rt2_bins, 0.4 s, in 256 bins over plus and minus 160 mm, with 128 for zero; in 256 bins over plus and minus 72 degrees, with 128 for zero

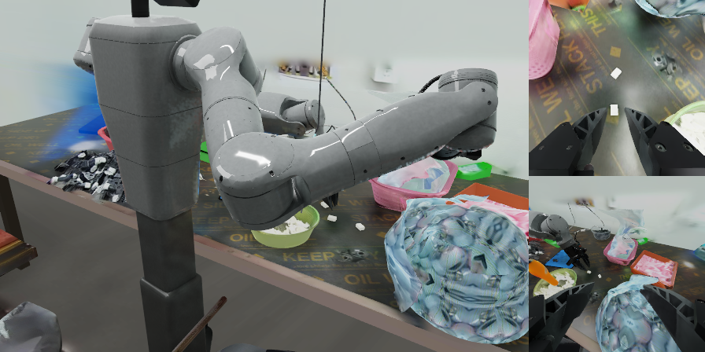R 255 -510 315, 73 39 -56, 48 -88 0, 79. L 393 -209 55, 4 -41 -91, -98 -17 4, 28. Camera -570 -789 626, 69 60 -40, 65 -76 0

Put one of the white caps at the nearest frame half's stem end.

0 128 128 128 128 128 128 0 129 129 117 128 128 130 163
